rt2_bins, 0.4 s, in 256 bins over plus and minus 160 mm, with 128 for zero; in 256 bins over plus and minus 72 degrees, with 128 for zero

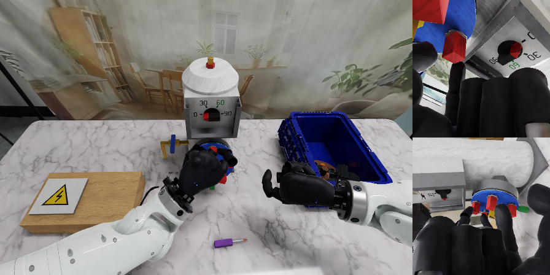R 451 -189 178, 72 17 -67, -7 -95 -32, 28, tips -17 -138 197, -5 -169 191, -30 -138 95, -13 -136 83, 2 -128 80. L 496 -35 193, 77 -31 -56, 40 -45 80, 26, tips -32 150 185, -22 173 181, -29 139 86, -18 136 76, 1 130 70. Camera 166 -11 624, 68 0 -73, 0 -100 0

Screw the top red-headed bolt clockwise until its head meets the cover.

0 128 128 128 128 128 128 165 128 128 128 128 128 128 128 128 128 128 128 128 128 128 128 137 129 125 128 128 128 204 127 127 128 129 127 127 128 128 128 128 128 128 128 128 128
